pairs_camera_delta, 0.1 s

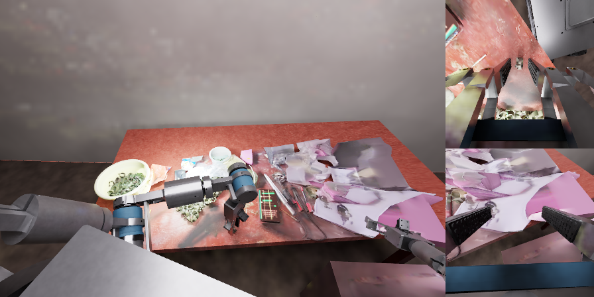R 597 280 802, 25 2 97, 94 22 -25, 92. L 45 325 865, 0 73 69, -61 55 -58, 35. Base. Head 21 43. Camera 855, 0 -73 -68

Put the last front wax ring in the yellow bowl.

R: position x=+0 y=+0 z=+0 | L: position x=+0 y=+1 z=+1 rotation rx=+0.0 ry=-0.1 rz=+0.0 grip=-33 | base forward=+0 left=+0 turn_left=+0.0 | head pan=-0.1 tilt=+0.0
